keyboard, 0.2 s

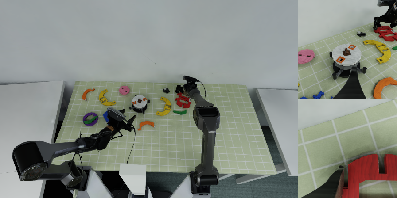R 279 926 670, 17 87 46, 94 0 -35, 99. L -89 771 415, 51 34 79, 84 1 -54, 61. Camera 944, 2 83 55, 100 -2 0

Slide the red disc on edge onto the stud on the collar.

R> f1 L> x1
